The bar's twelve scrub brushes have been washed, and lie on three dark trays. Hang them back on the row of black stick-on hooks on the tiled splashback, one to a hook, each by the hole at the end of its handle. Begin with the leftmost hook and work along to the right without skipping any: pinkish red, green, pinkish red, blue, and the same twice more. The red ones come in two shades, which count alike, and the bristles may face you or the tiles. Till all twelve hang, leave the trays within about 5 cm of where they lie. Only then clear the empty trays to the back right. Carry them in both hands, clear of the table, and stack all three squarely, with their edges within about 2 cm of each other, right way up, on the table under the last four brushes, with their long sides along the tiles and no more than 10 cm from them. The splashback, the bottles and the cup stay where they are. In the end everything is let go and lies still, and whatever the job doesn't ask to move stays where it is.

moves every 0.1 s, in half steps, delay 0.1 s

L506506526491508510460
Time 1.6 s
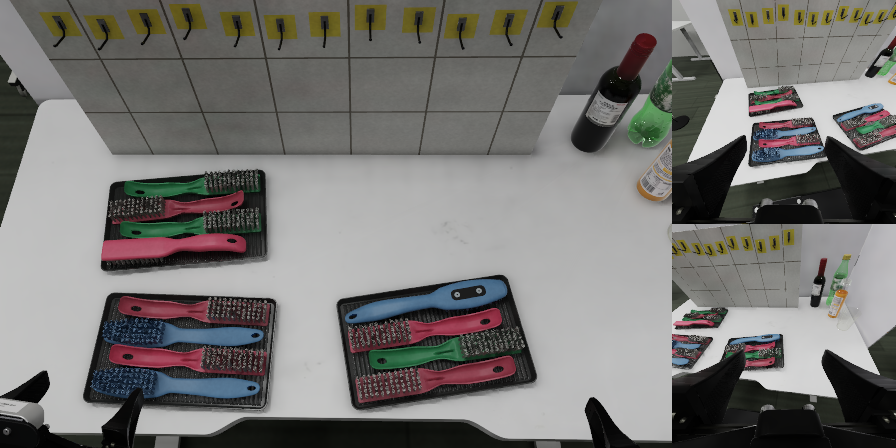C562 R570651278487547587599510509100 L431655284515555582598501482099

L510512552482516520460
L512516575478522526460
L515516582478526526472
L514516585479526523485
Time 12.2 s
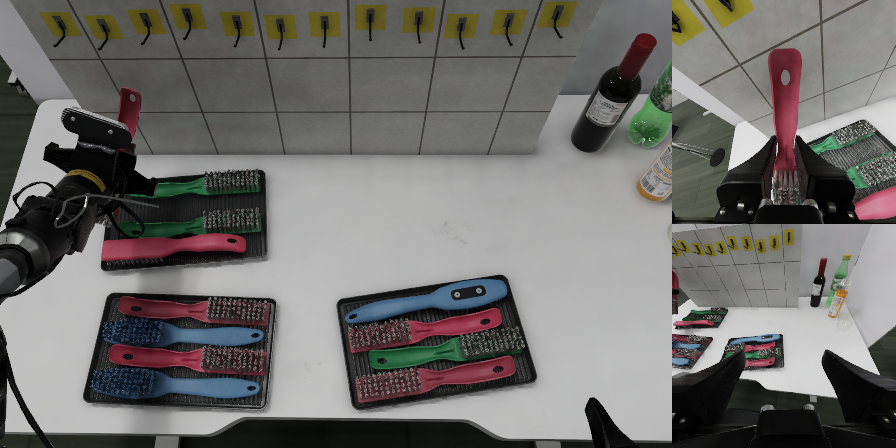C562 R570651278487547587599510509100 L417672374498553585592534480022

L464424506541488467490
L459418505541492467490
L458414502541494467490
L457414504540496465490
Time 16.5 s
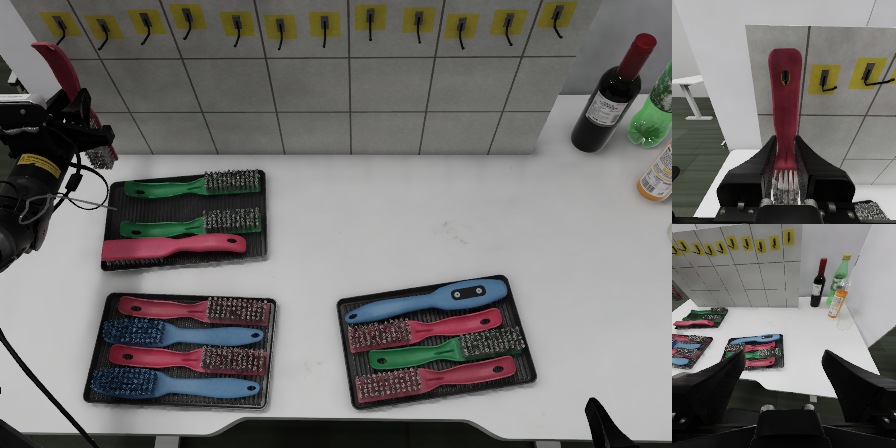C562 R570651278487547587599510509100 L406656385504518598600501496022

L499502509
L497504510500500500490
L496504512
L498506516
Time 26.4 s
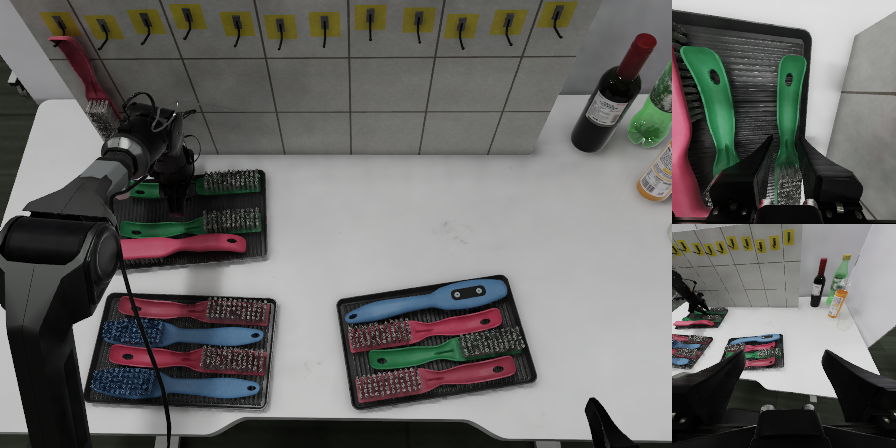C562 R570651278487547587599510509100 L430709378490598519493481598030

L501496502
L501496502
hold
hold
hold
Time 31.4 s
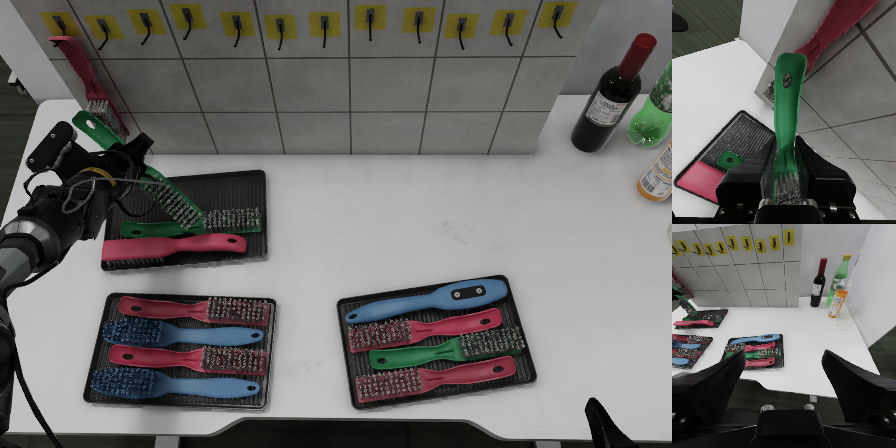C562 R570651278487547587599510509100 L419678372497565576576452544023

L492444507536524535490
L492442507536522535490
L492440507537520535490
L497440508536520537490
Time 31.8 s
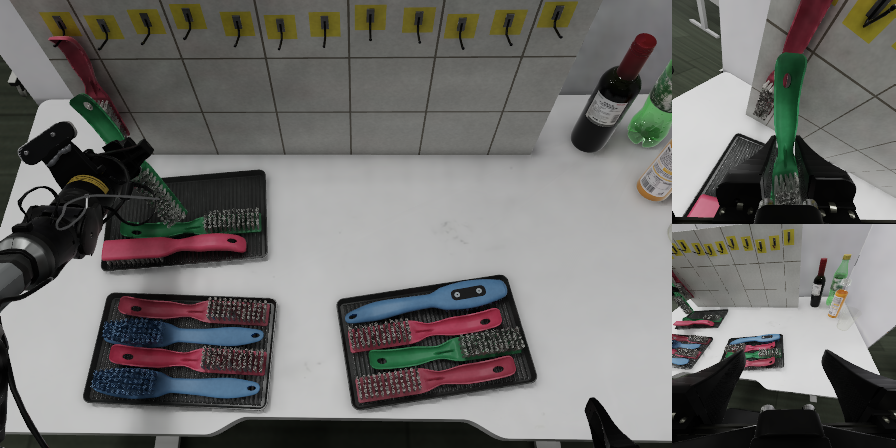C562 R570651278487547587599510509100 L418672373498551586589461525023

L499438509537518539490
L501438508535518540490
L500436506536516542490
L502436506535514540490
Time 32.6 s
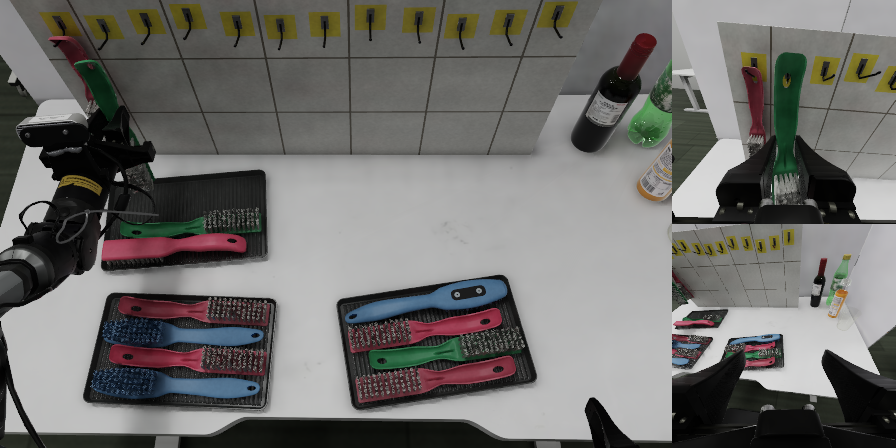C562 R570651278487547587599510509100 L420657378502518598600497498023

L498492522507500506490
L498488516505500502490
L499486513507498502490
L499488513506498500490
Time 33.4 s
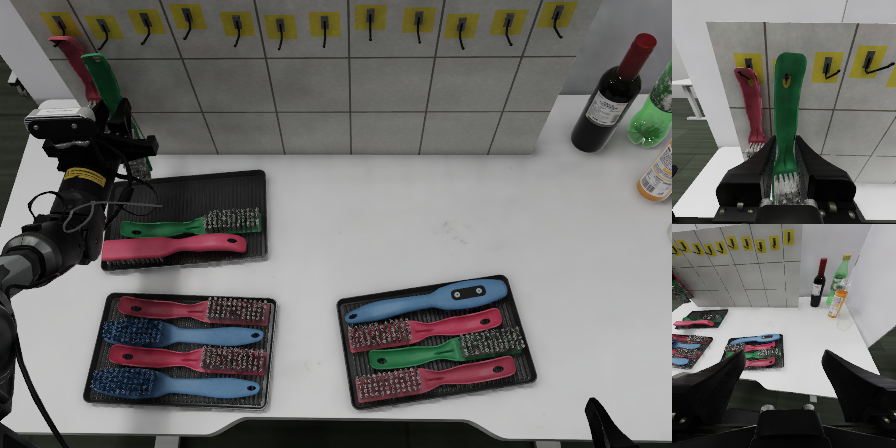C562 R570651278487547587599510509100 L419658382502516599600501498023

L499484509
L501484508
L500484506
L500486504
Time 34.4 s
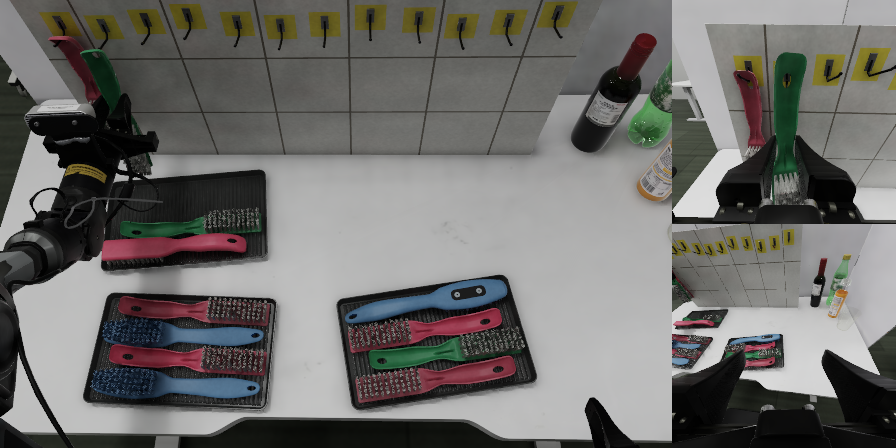C562 R570651278487547587599510509100 L419658383501515599600501498023

L500494500
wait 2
L501498502
L500500506
L499500509
L499504509
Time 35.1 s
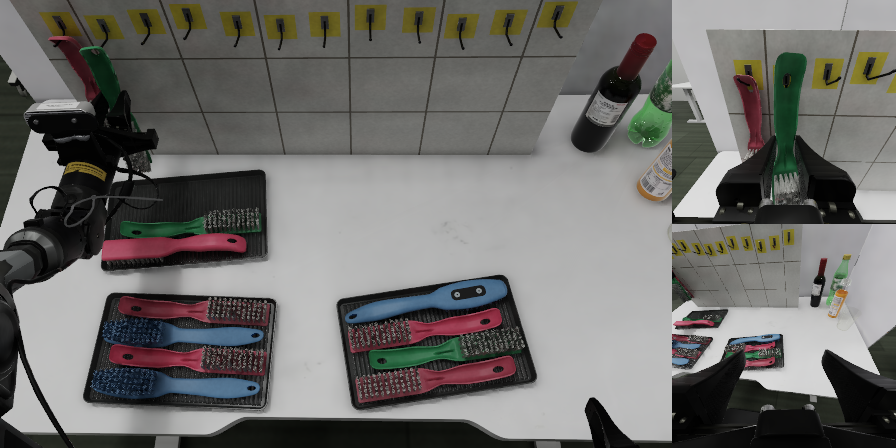C562 R570651278487547587599510509100 L419656384501513599600501498023

L501510508
L501516508
L501516508
L499516509
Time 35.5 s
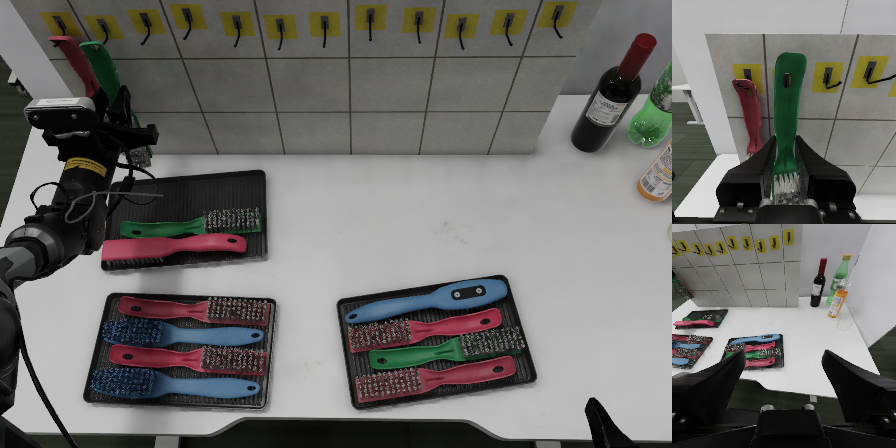C562 R570651278487547587599510509100 L419656385502512599600501498023

L499514509
L499514509
L500516511
L501516514
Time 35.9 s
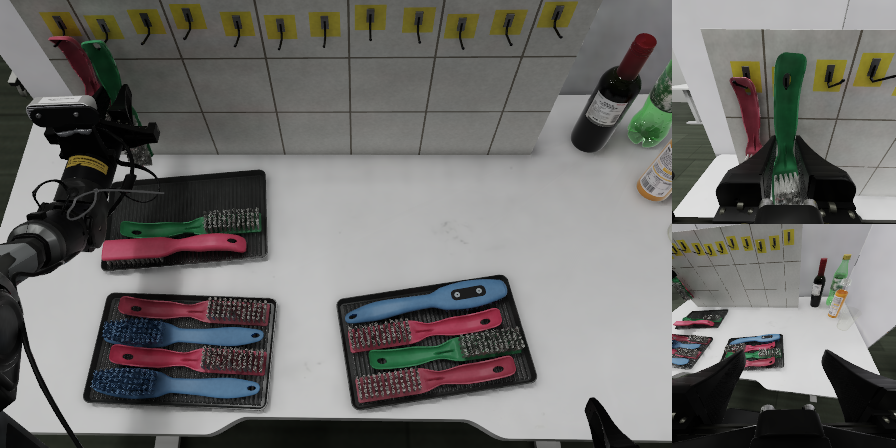C562 R570651278487547587599510509100 L419656386502512599600501498023

L499516520498502501490
L500516522
L500514515
L500514515
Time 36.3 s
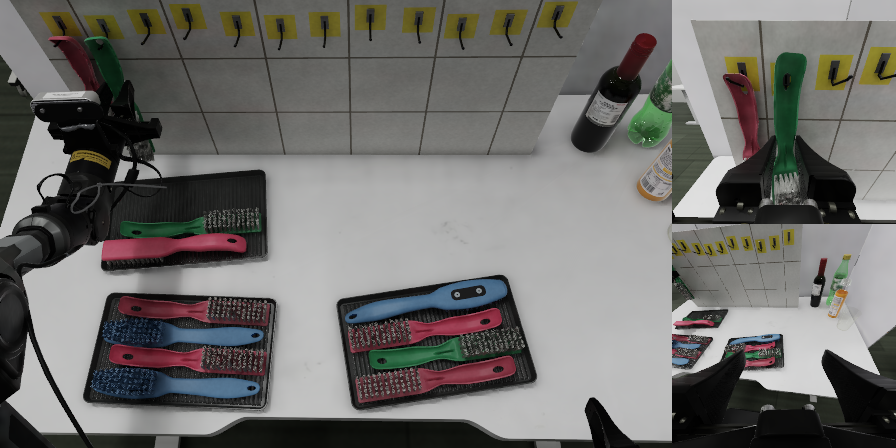C562 R570651278487547587599510509100 L419657389502512599600501498023

L500516515
L500516515
L500516515
L500518515
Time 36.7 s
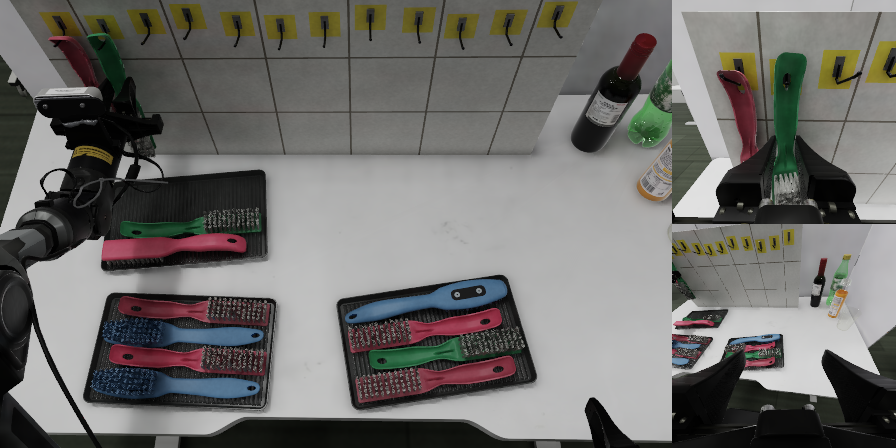C562 R570651278487547587599510509100 L419658391502512599600501498023

L500516511
L502516506
L501514502
L503514501
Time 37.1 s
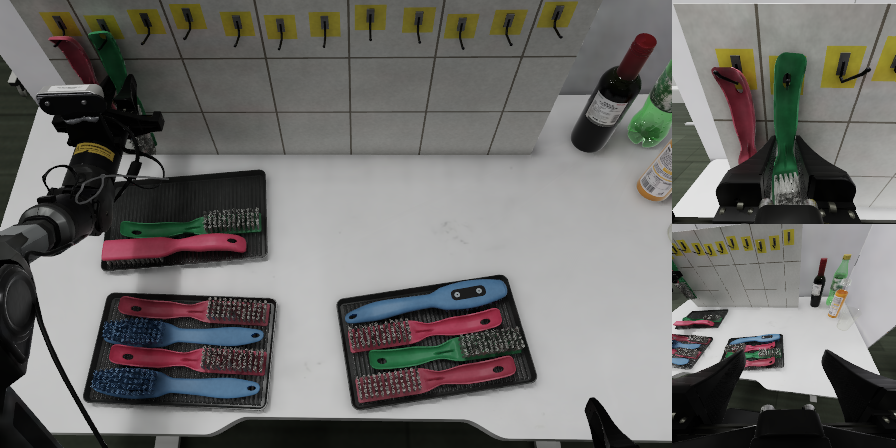C562 R570651278487547587599510509100 L419659393502512599600501498023

L503512501
L501514502
L502512499
L500508500
L500504500
hold
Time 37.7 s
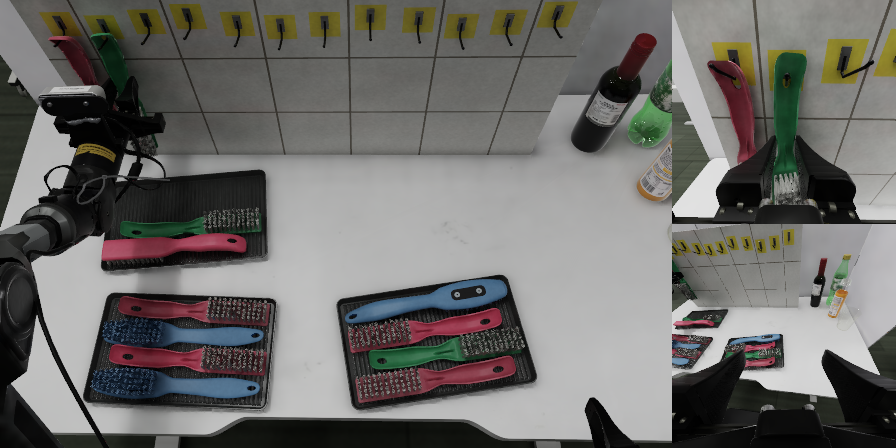C562 R570651278487547587599510509100 L419660393502513599600502498023

hold
hold
L499502498500500500516
L499502498500500500516
L500502500500500500513
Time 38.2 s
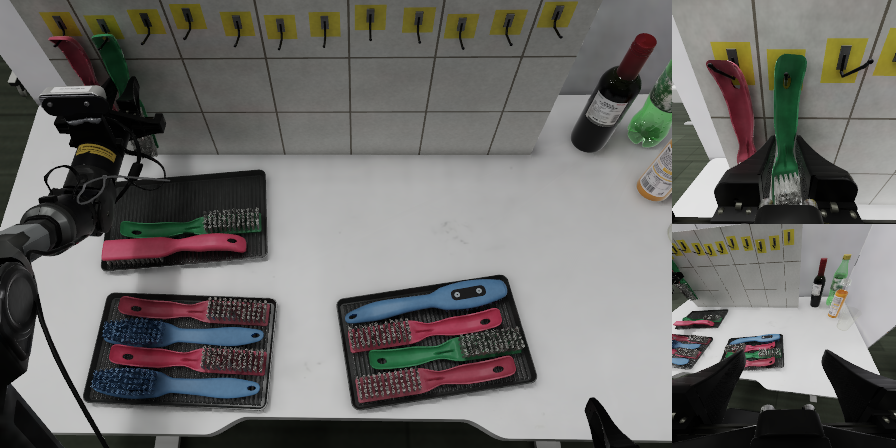C562 R570651278487547587599510509100 L420660393502513599600502497031

hold
hold
hold
hold
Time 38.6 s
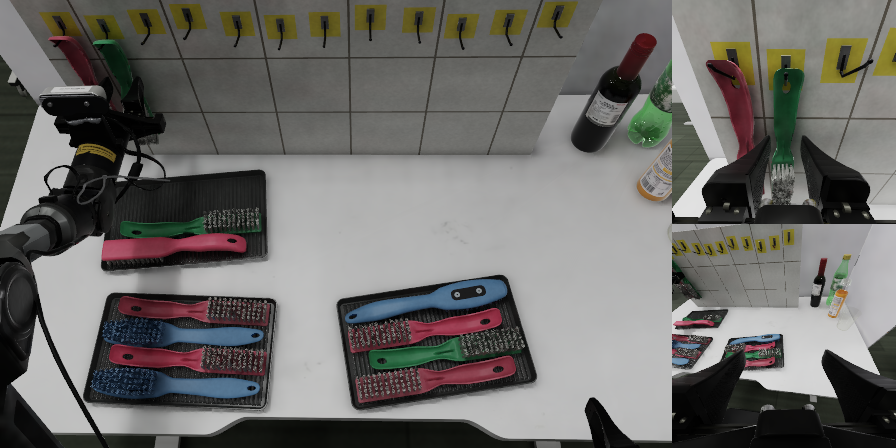C562 R570651278487547587599510509100 L420660393502513599600502497038

L497500477
L498500456
L505508436494502507500
L510506427492502512500
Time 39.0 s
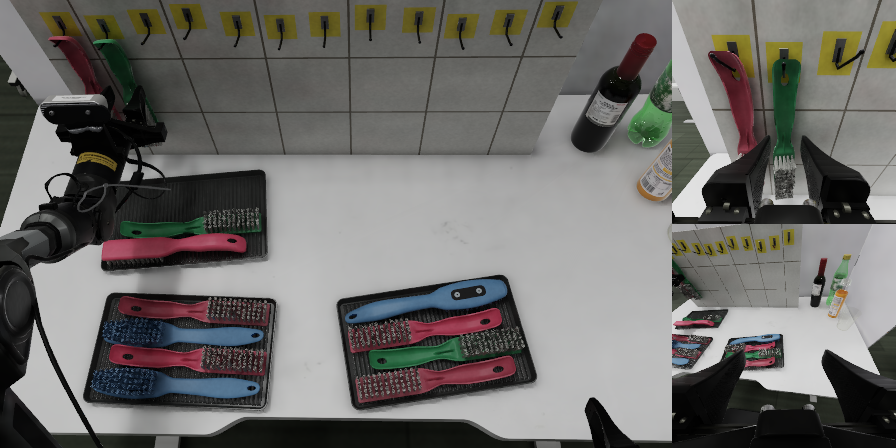C562 R570651278487547587599510509100 L420662389503515599600502497038

L517514440484504524500
L524524456476508533500
L527534470471510535500
L526540474467510537500
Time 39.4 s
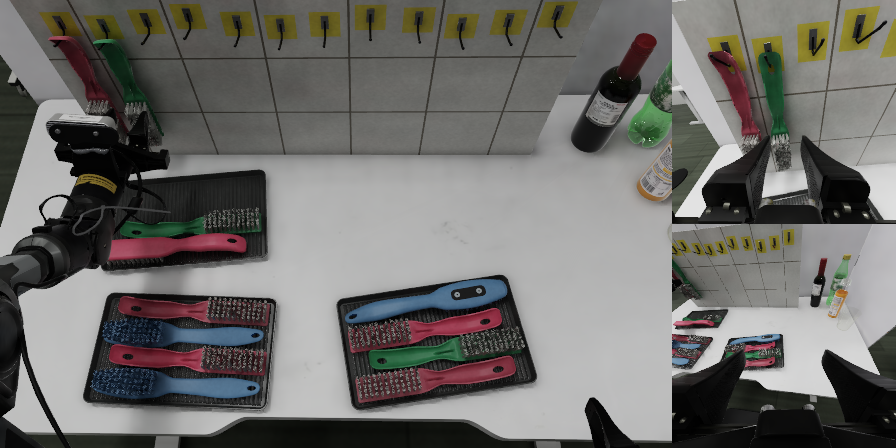C562 R570651278487547587599510509100 L423665381504524597599514493038

L524538473466512535500
L522534474466512535500
L518526476468514534500
L518520476468516534500
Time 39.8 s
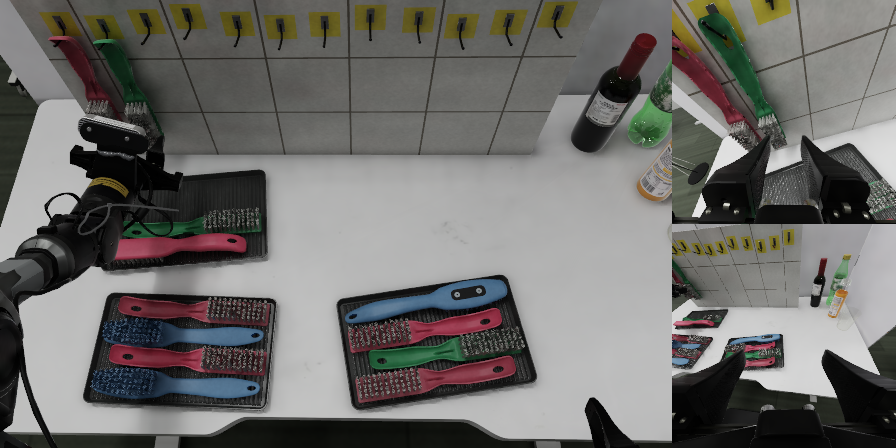C562 R570651278487547587599510509100 L427672376505543590593530481038

L516518474468516532500
L516518474467518530500
L513518473467520530500
L513518473466520528500
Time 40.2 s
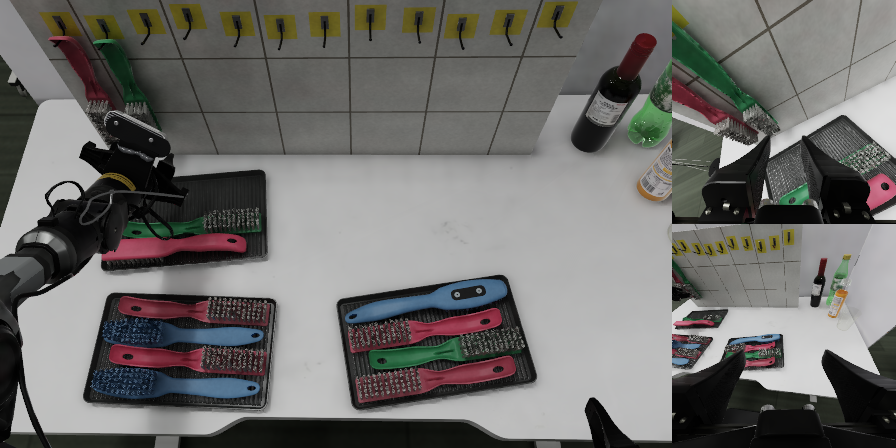C562 R570651278487547587599510509100 L429676373504559580584541466038

L512518471465524531500
L514518471464526529500
L513520469465528527500
L513524469464526523500
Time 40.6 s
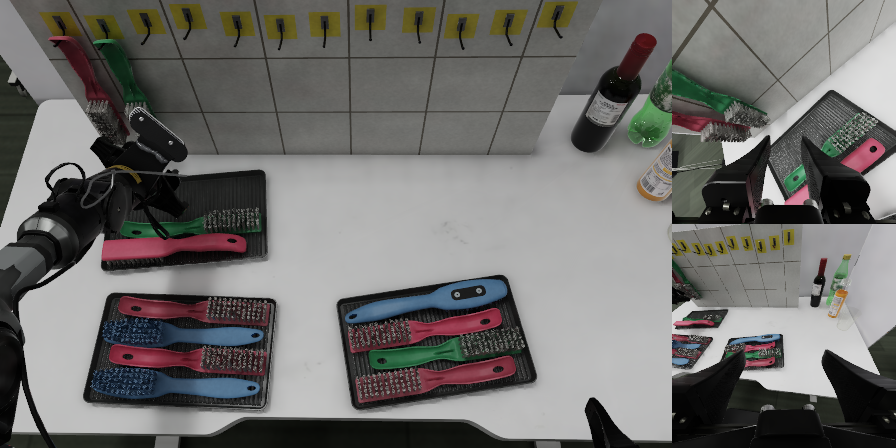C562 R570651278487547587599510509100 L431679369502574568571546447038

L511528468461528522500
L508530467459528521500
L508530465458530519500
L509528464457532517500
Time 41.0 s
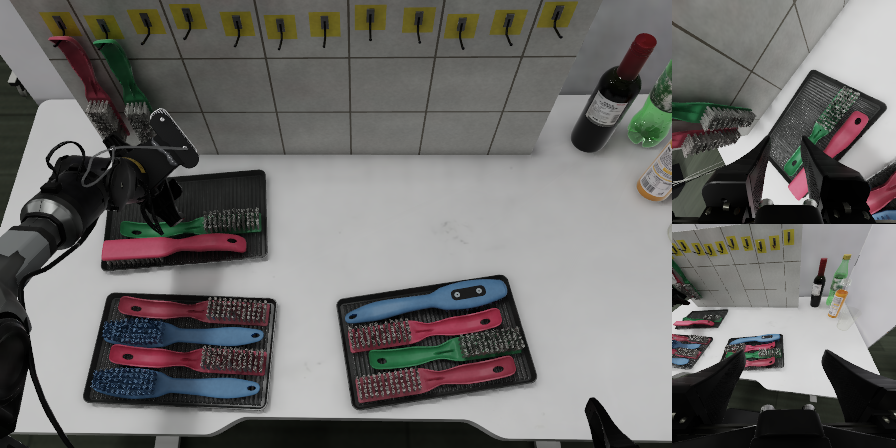C562 R570651278487547587599510509100 L431682365502586552556542429038

L511528461458532514500
L510528460459534512500
L511528457459534510500
L511528457459536510500
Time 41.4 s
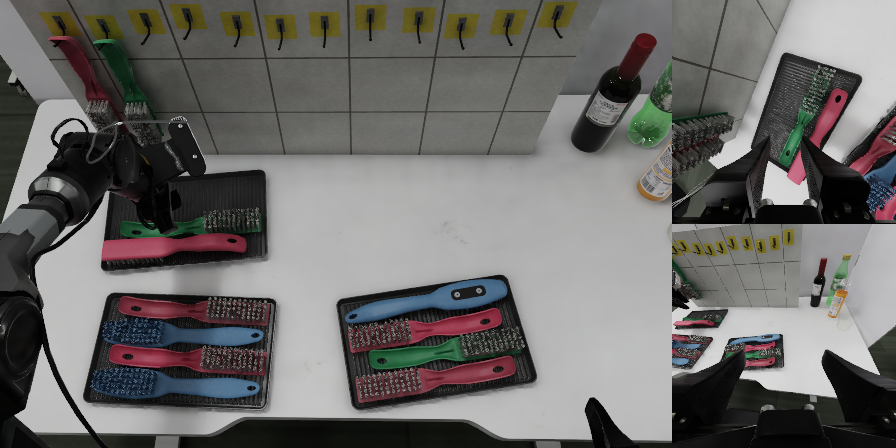C562 R570651278487547587599510509100 L432686360501595533539530413038

L508528456459536510500
L509530453459536510500
L507532452462534508500
L504532455466532507500
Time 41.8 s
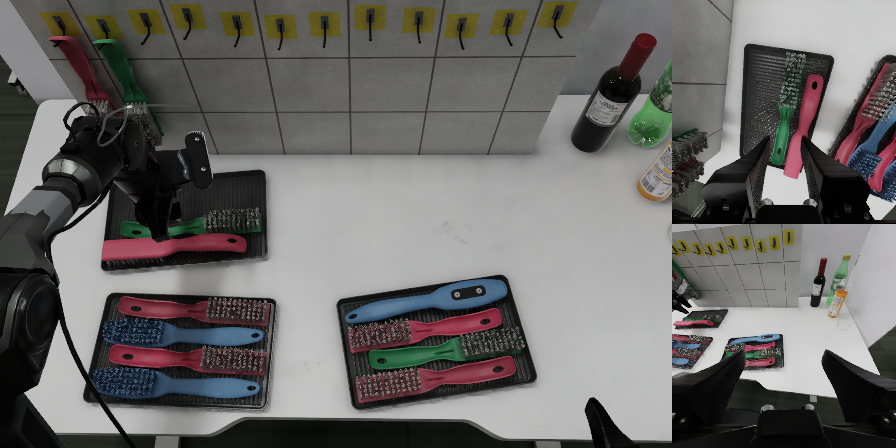C562 R570651278487548587599510509100 L433691356500599513520513403038

L502528461472526505500
L502524473480518504500
L502520482488510503500
L501518487492506501500
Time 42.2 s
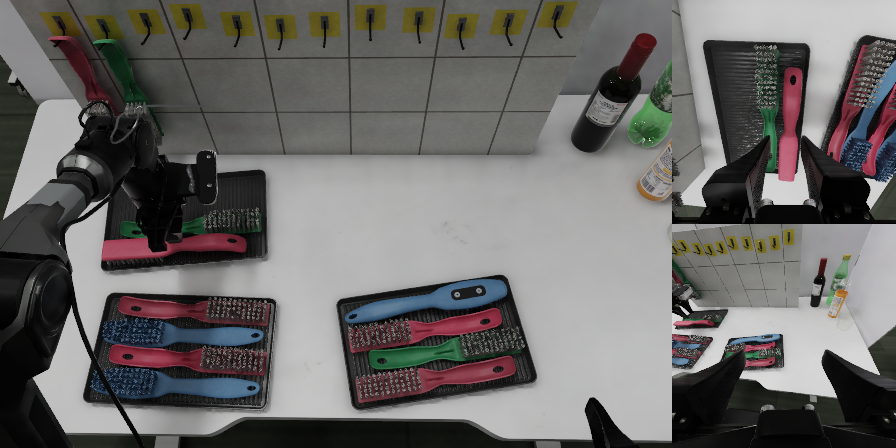C562 R570651278487548587599510509100 L433695351499600501509501400038

L502518488494504500500
L503520490496504500500
L502522488
L502520488
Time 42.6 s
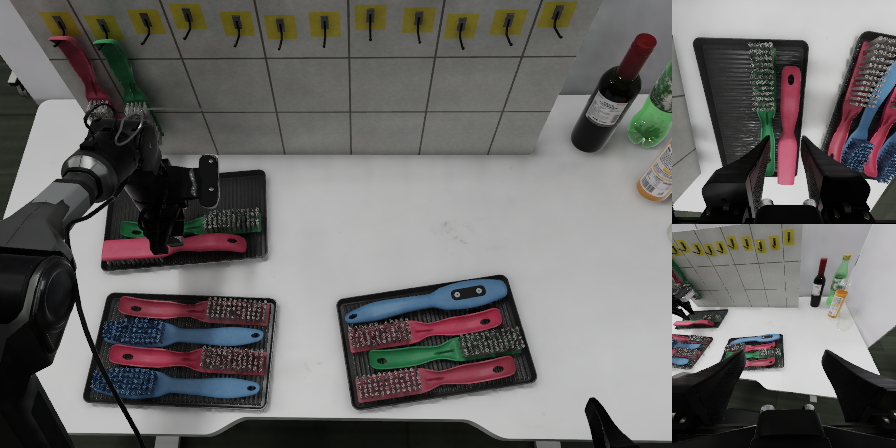C562 R570651278487548587599510509100 L433697351498600500508500400038

L502514488
L502508488
L502506488
L502506488
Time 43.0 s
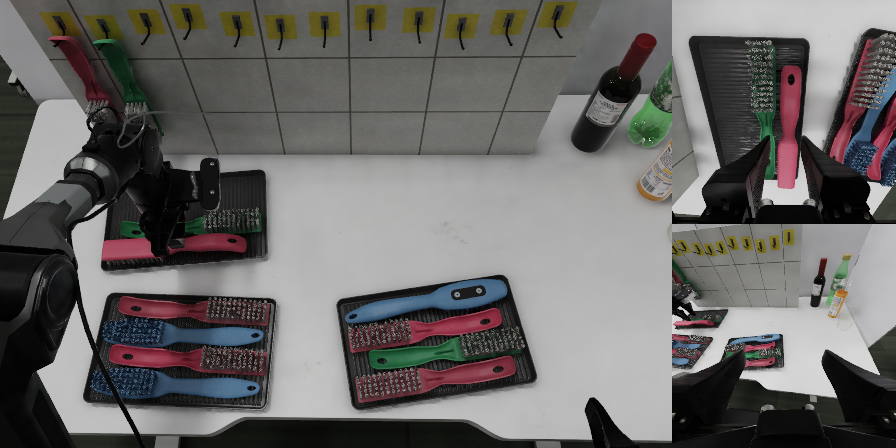C562 R570651278487548587599510509100 L433699351498600500507500400038

L500506489
L502504493
L502502495
hold
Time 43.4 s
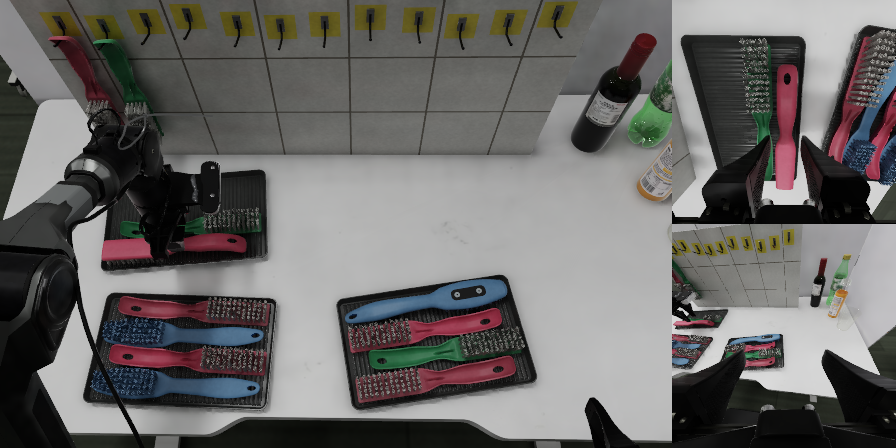C562 R570651278487548587599510509100 L433700350498600499506499400038

hold
L500508500
L496516500
L496520500
L494516502
L497506503
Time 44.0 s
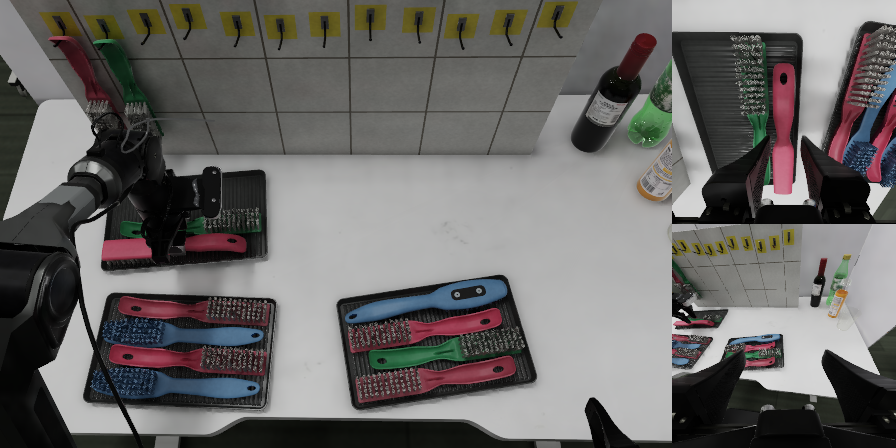C562 R570651278487548587599510509100 L433702349498600497506497400038

L497498503
L497502503
L497508503
L499514503
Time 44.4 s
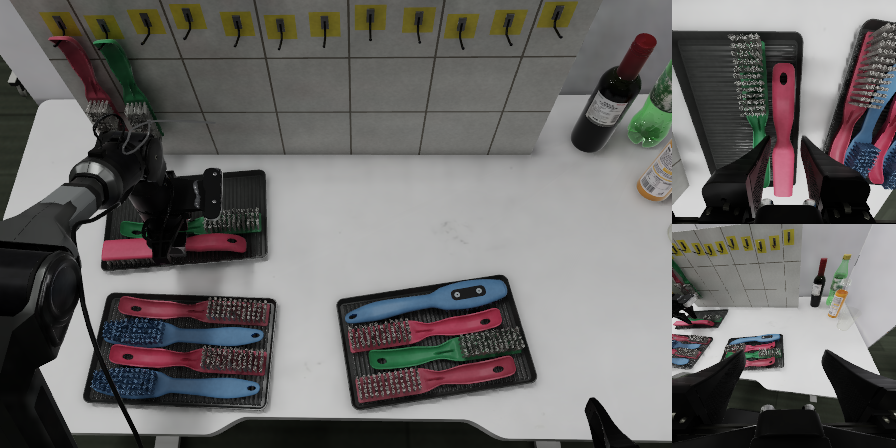C562 R570651278487548587599510509100 L433703349498600497505498400038

L499510503
L499506503
L497502503
L497500503
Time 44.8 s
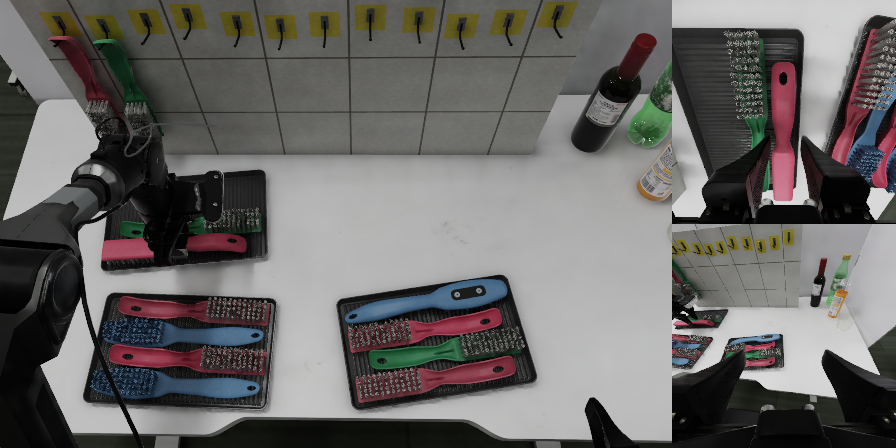C562 R570651278487548587599510509100 L433704349498600498505498400038

L497500503
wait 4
L499502503
L500504504
L500508504
L500510504
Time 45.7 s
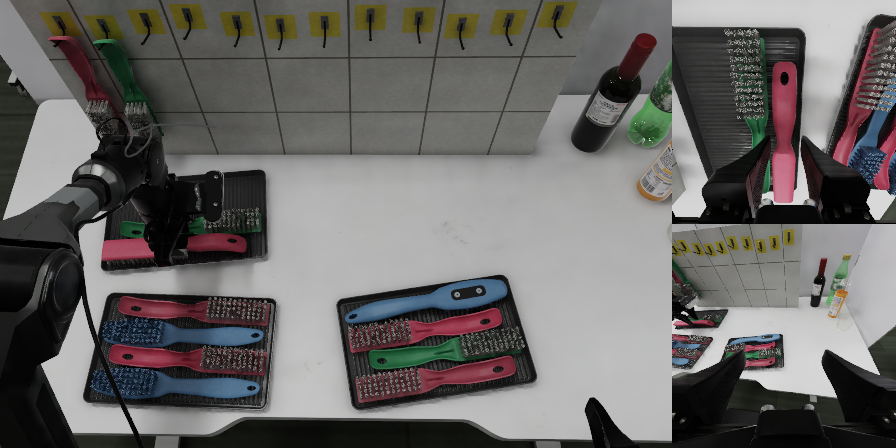C562 R570651278487548587599510509100 L433705349498600497506498400038

L500512504
L499512503
L500514500
L500514500
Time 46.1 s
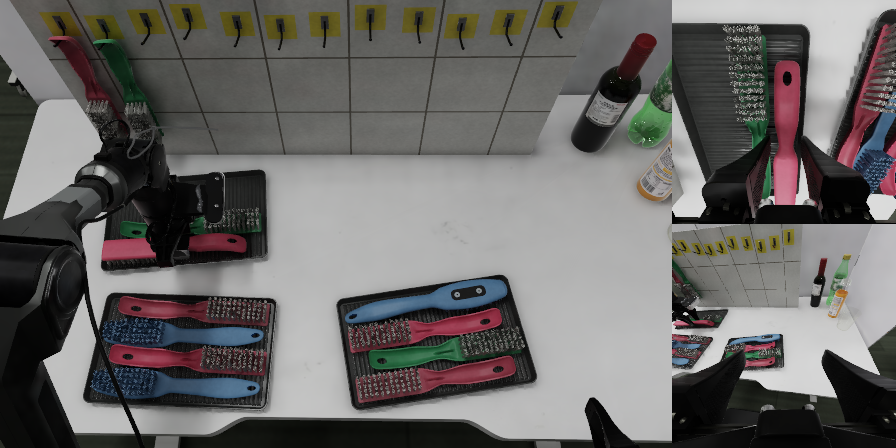C562 R570651278487548587599510509100 L433707350499600498506498400038

L500514500
L500514500
L499510498
L499506498
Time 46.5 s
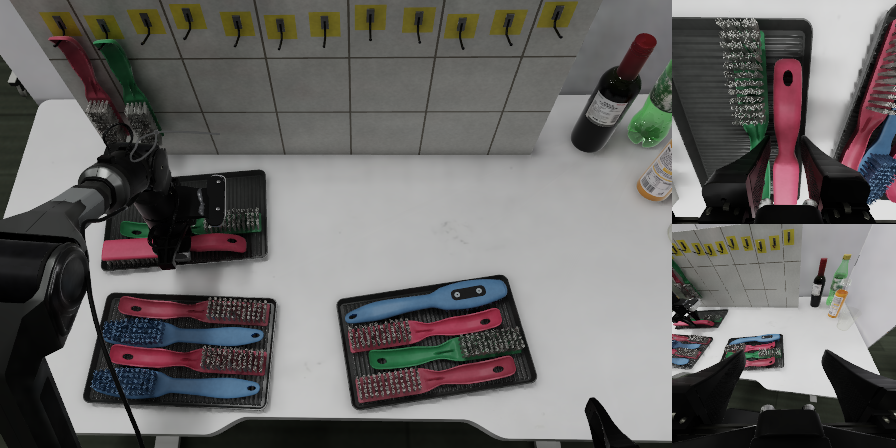C562 R570651278487548587599510509100 L433709350499600498506498400038

hold
hold
hold
L500500500498502501463
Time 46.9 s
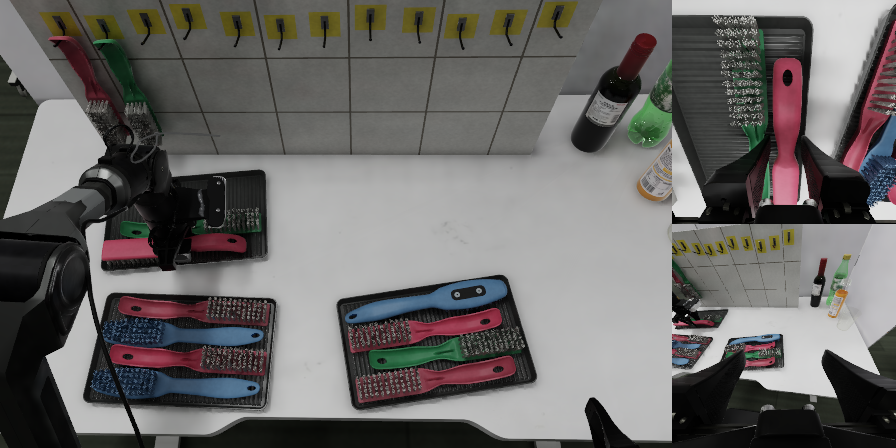C562 R570651278487548587599510509100 L433710350499600498506498400038

L500500500500502500463
L502500499500502500477
L501500502500502500479
L500500500500500500479
L500498500500500500479
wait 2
L503454501504494500490
L503410503508488499490
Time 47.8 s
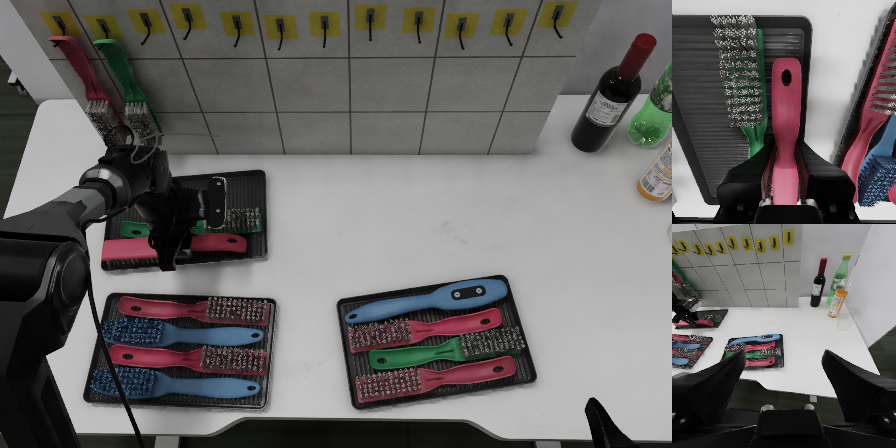C562 R570651278487548587599510509100 L433709350499600498505498400023

L507390506518476497490
L510388509524466495490
L513410510529460491490
L511430506527460487490
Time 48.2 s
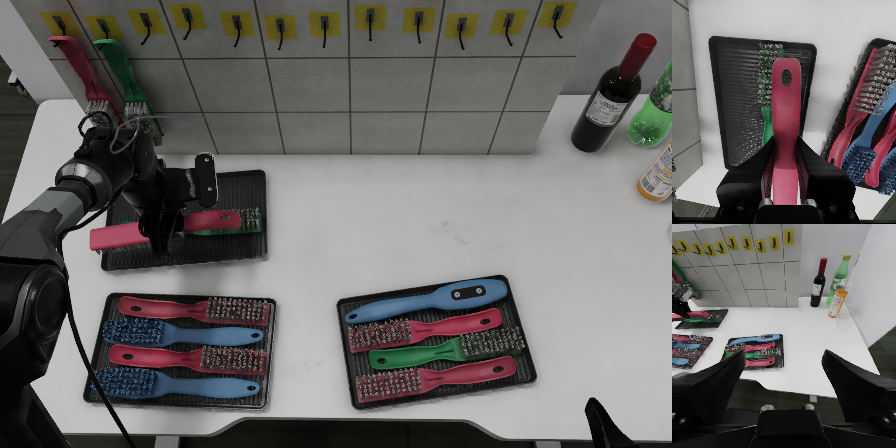C562 R570651278487548587599510509100 L433695352500600508517508402023

L514444507528462485490
L516448518532462483490
L514450525533464480490
L515450526535466480490
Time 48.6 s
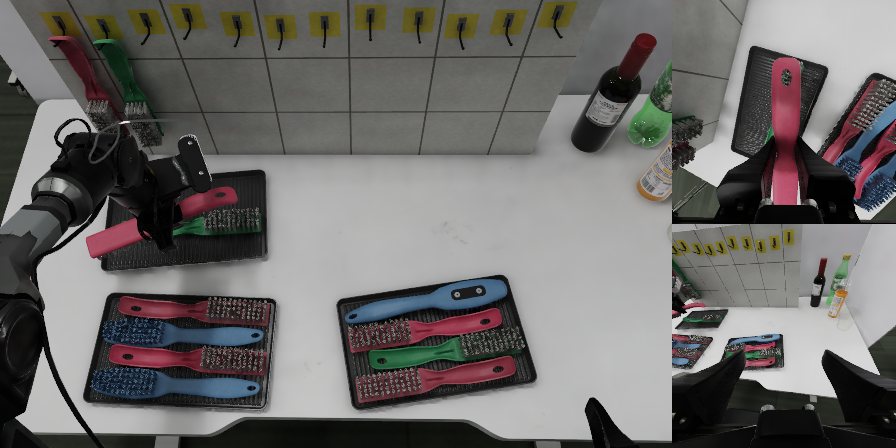C562 R570651278487548587599510509100 L435687352503598522537519409022

L513452527537466479490
L511452528537466479490
L509450529538468476490
L507448529538468476490
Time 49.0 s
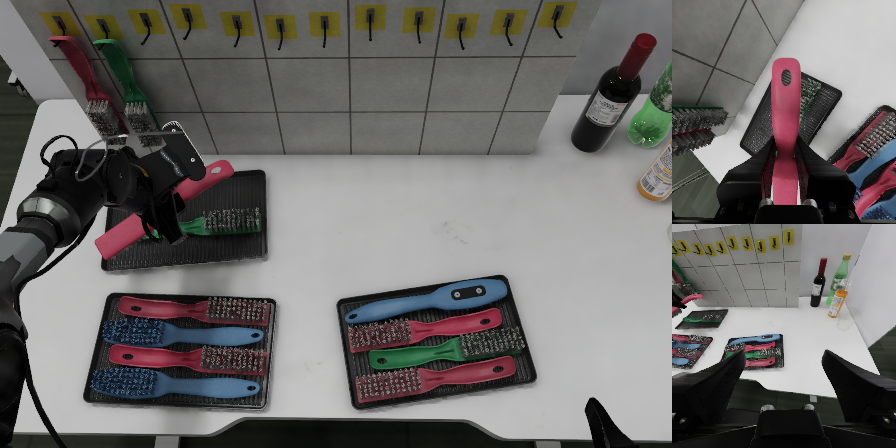C562 R570651278487548587599510509100 L436682356507592539555529422022

L507448529539470474490
L507446529539468474490
L505444528539470474490
L505444528538470472490
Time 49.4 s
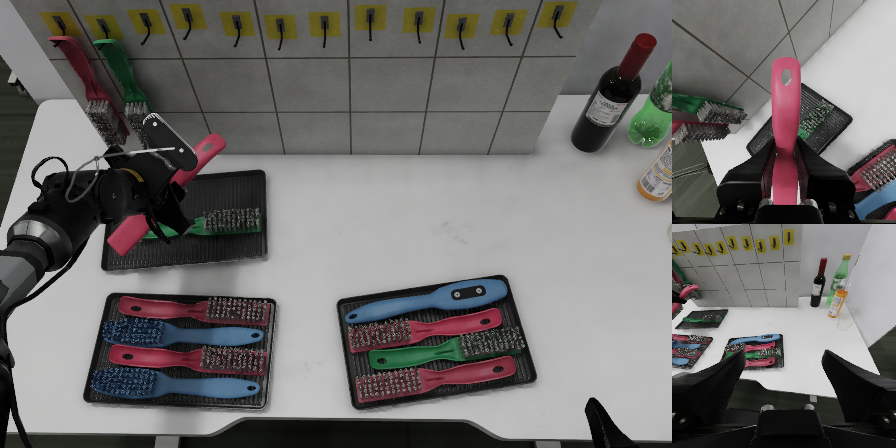C562 R570651278487548587599510509100 L437677359510582557570535438022

L505444528538472472490
L504446526540472471490
L504446526542474470490
L502446527544474470490
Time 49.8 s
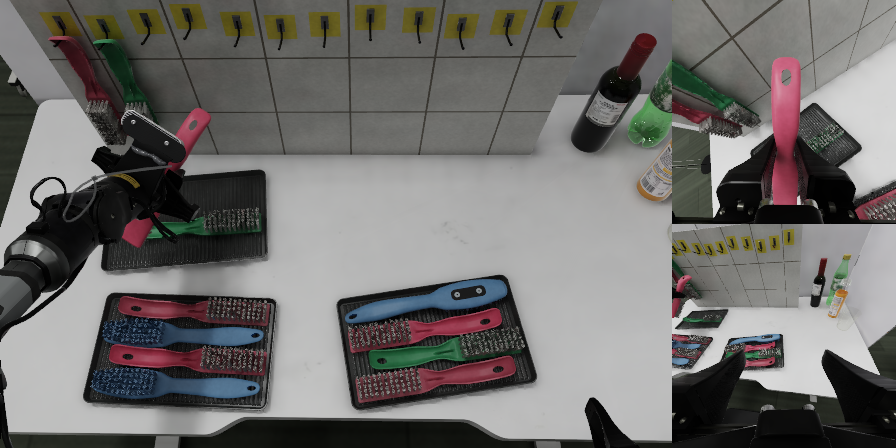C562 R570651278487548587599510509100 L437672363510569572583535456022

L501444530545476467490
L500442532545478467490
L501438534544480465490
L501440536544482465490
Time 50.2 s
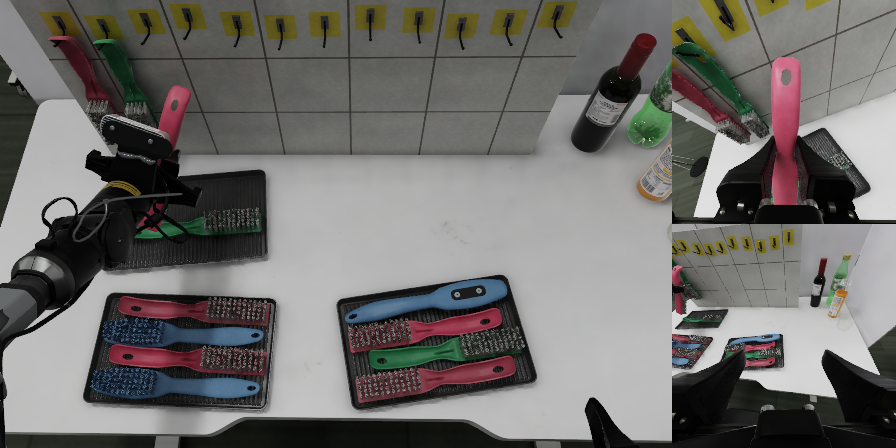C562 R570651278487548587599510509100 L436666368508550586593528475022

L498444538542482464490
L496444540539482463490
L494448543537484464490
L494452543532486468490
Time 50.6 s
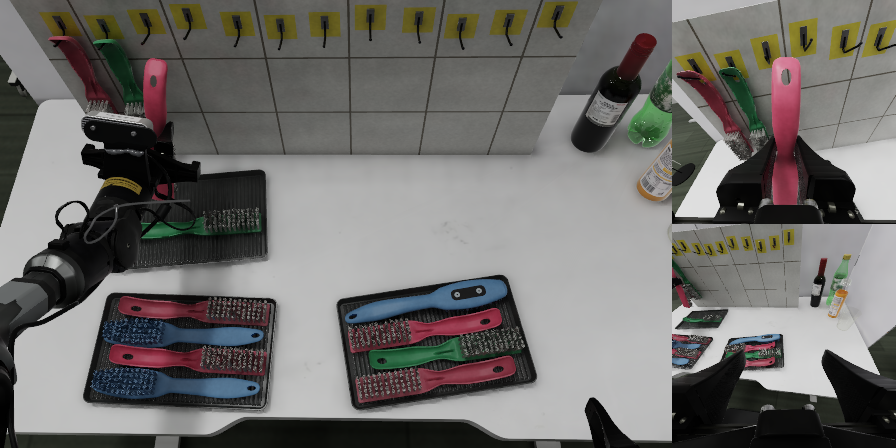C562 R570651278487548587599510509100 L435660374505531595598516490022

L495452541530488473490
L498458529522492480490
L501468525516496487490
L505478524510500494490
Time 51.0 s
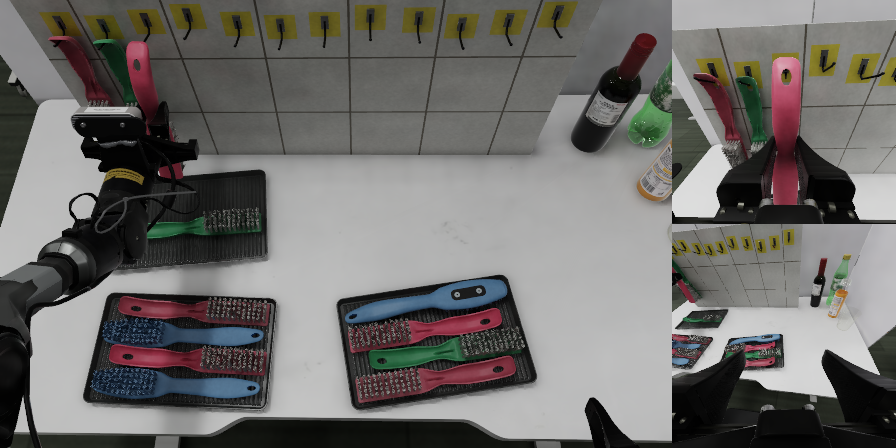C562 R570651278487548587599510509100 L433657379501520598600505498022

L508482525509502494490
L505480519509502496490
L507480517509502496490
L507480517509502496490
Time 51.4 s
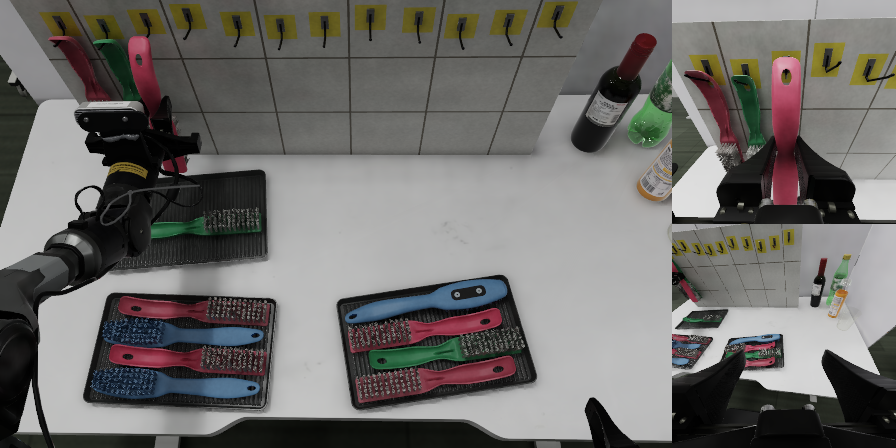C562 R570651278487548587599510509100 L434658382502520598600503498022

L507478517509500496490
L506476515509500496490
L505476513509500496490
L504476511507500497490
